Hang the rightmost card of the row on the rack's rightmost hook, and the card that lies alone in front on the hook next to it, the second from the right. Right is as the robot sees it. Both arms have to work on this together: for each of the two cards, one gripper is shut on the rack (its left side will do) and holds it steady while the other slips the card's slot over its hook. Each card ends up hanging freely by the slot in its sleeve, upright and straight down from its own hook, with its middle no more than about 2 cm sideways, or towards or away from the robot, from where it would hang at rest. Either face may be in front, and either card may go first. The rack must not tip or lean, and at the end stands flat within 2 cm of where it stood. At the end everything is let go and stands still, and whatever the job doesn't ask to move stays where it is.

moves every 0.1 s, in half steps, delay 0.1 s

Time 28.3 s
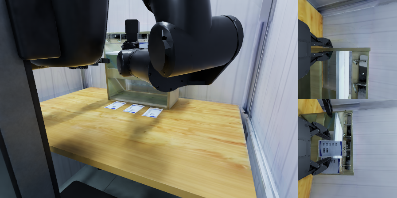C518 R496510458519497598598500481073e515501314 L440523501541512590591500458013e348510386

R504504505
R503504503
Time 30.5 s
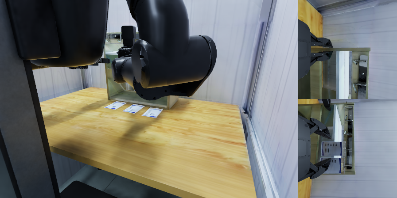C518 R497512461528493596596499471083e507507318 L440524501541512590591500458015e348510386

R478500448 L494494487500500500532
R472500429496496501500 L488488477502500499514
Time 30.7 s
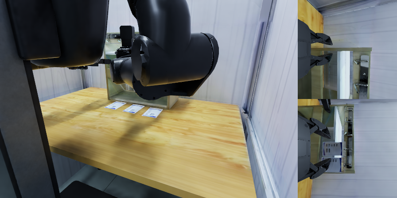C518 R496512458529492595596499471083e508505315 L440524500541513590591500458041e347509385

R481506431489486504500 L478486453
R493502437485478505500e557420443 L469486434
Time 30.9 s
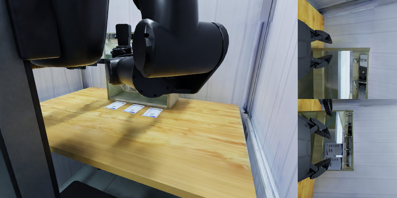C518 R493512451526495596597500474083e510500310 L438523497541512590591501459049e345507383

R503496453488482502500e552428459 L473490439
R505498465492488501500 L482492453
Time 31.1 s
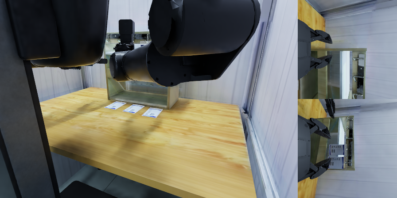C518 R493512445519500598598500481083e516492305 L435523490541512590591501459049e341503379

R502500482496492499500 L490492478
R501500496 L497494492
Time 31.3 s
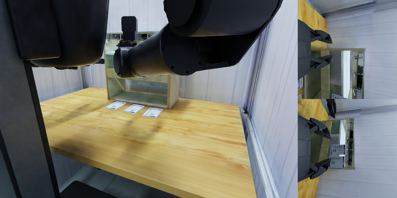C518 R493512442515503599599500485083e520488303 L433522486541512590591501459049e339500376

L501490502e506500492
L501490502e506500492
